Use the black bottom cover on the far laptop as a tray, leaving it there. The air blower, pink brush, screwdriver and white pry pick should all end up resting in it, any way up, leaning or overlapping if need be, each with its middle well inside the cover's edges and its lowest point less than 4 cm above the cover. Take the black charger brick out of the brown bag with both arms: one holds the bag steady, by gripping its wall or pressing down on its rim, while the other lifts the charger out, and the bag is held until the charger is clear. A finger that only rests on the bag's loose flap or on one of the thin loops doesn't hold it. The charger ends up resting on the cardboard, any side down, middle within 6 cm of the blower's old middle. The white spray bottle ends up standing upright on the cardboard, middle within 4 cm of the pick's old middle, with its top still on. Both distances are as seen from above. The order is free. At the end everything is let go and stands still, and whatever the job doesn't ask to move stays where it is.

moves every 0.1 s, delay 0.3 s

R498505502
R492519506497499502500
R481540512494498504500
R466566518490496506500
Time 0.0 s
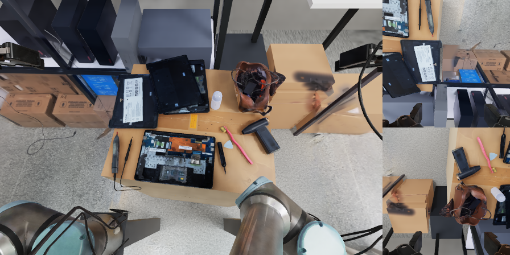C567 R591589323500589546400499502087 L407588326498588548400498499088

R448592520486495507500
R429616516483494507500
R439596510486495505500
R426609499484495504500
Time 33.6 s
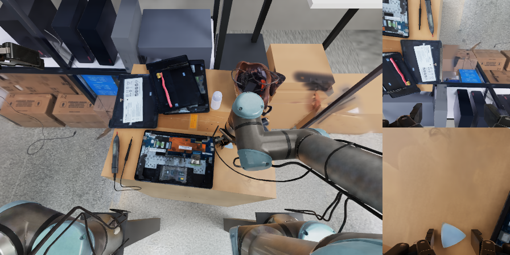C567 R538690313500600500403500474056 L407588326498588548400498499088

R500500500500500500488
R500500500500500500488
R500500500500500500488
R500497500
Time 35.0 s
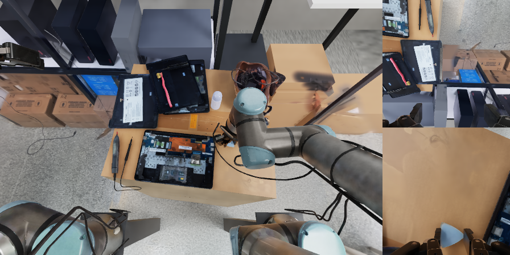C567 R537685313500600500403500475035 L407588326498588548400498499088

R500498501
hold
hold
hold
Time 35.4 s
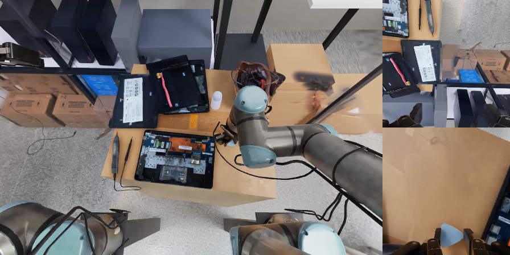C567 R537684313500600500403500475035 L407588326498588548400498499088

hold
R499500501
R497499504500502500490
R494498510500505500490
R490496517500510500490
R486494525499514500490
R482492532499518500490
R477491539499522500490
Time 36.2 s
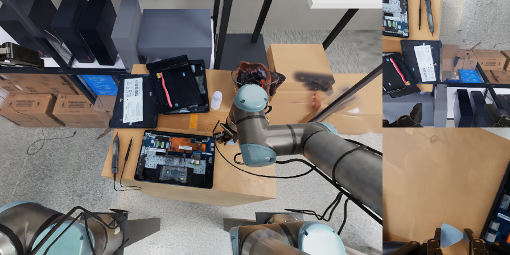C567 R537683315500600500403500477035 L407588326498588548400498499088

R472490545500525500490
R467490549500528500490
R462491552500530500490
R458492555500532500490
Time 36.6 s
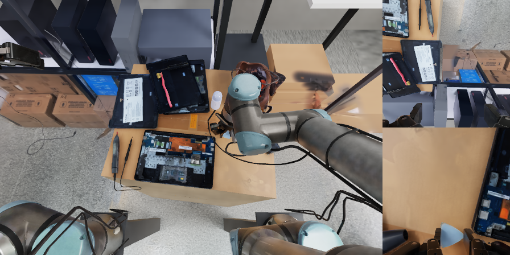C567 R532681323500600500400500493035 L407588326498588548400498499088

R453493556500534500490
R450495556500535500490
R446496555500535500490
R444498553499536500490
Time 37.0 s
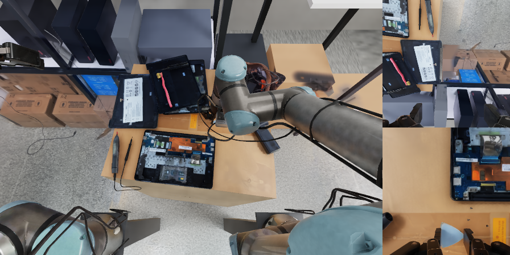C567 R522678338500600500402500522035 L407588326498588548400498499088

R442500550499535500490
R442502546499535500490
R442504542500533500490
R443505538500532500490
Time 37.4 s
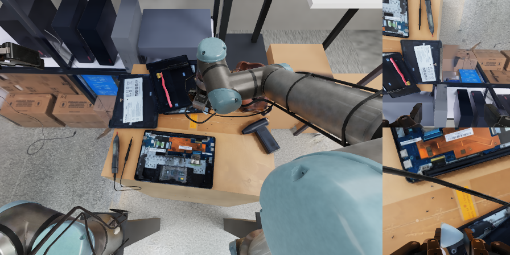C567 R511677349500600500411500546035 L407588326498588548400498499088

R446506534500529500490
R450507529500527500490
R455507524499524500490
R461507519499520500490
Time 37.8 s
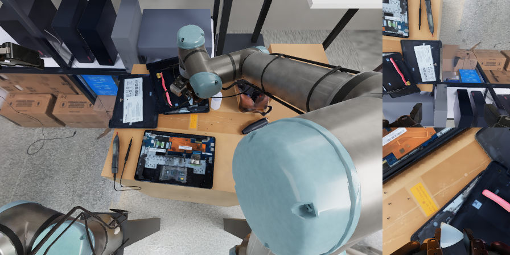C567 R497677360500600500427500569035 L407588326498588548400498499088

R469507515499516500490
R477506510499512500490
R485504506500507500490
R491503503500504500490
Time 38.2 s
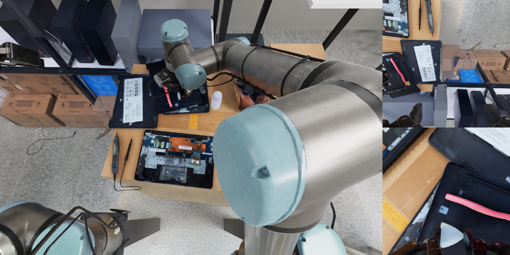C567 R487679366500600500442500581035 L407588326498588548400498499088

R495502501
R497502500
R498502499
R499502499
